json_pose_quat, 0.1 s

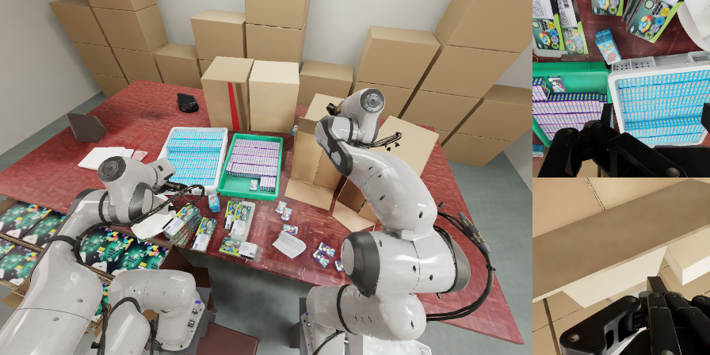R 693 -290 559, 76 3 -65, 32 85 41, 0. L 353 360 394, 47 2 -88, 2 100 3, 88. Camera -114 -45 1078, 64 4 -77, 9 -100 2
{"right": {"position": [0.693, -0.290, 0.559], "rotation": [0.397, 0.240, 0.877, 0.125], "gripper": 0.000}, "left": {"position": [0.353, 0.360, 0.394], "rotation": [0.244, 0.014, 0.970, 0.012], "gripper": 0.088}}

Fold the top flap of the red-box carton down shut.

{"right": {"position": [0.719, -0.305, 0.530], "rotation": [0.392, 0.246, 0.880, 0.108]}}
